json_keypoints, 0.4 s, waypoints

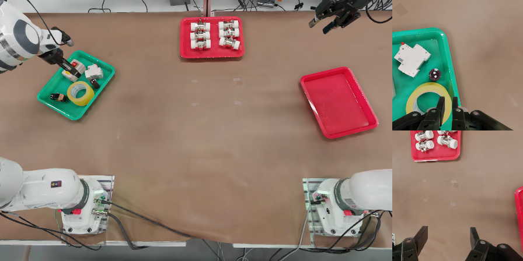R 518 -361 411, -6 44 -90, 1 -90 -44, 60. L 499 572 179, -4 -22 -97, -62 -75 20, 10. Camera -53 32 1047, 32 2 -95, 0 -100 -2
{"right": {"points": [525.3, -413.6, 518.8, 517.9, -324.8, 428.9, 519.0, -397.0, 393.5]}, "left": {"points": [504.5, 598.5, 296.3, 490.1, 560.4, 182.5, 508.7, 583.0, 176.5]}}

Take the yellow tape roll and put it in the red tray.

{"right": {"points": [525.6, -413.8, 519.7, 518.5, -324.7, 430.0, 519.4, -397.4, 394.2]}, "left": {"points": [501.8, 666.0, 234.3, 485.3, 638.0, 114.4, 515.1, 694.6, 114.2]}}
